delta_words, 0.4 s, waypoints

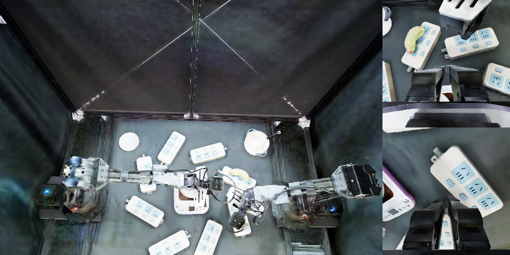R 216 1145 194, -19 98 -2, 83 15 -53, 0. L 119 1086 244, 65 76 1, -6 6 -100, 0. Camera 1247, 2 90 44, 100 -2 0

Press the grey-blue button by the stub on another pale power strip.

R up 1 away 1 tipaway 0 L left 18 down 11 near 59 tipaway 1 cw 7 tipleft 4
